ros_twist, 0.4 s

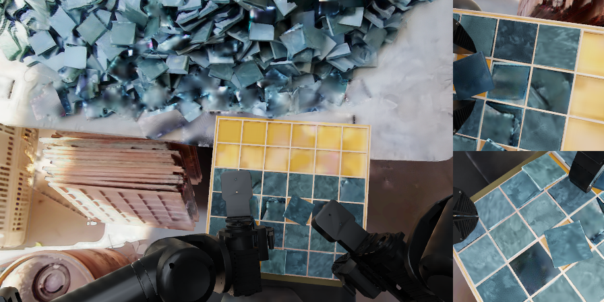R 107 -146 13, -9 15 -98, 77 -62 -17, 0. L 161 35 -14, 15 -4 -99, 11 -99 5, 57. Camera 149 32 770, 23 7 -97, 5 -100 -6

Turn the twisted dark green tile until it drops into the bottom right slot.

right_twist: {linear: {x: -0.004, y: 0.003, z: 0.000}, angular: {x: 0.04, y: 0.06, z: 0.26}}
right_gripper: {position: 0.000}
left_twist: {linear: {x: 0.004, y: -0.002, z: 0.001}, angular: {x: 0.04, y: -0.01, z: -0.31}}
left_gripper: {position: 0.058}
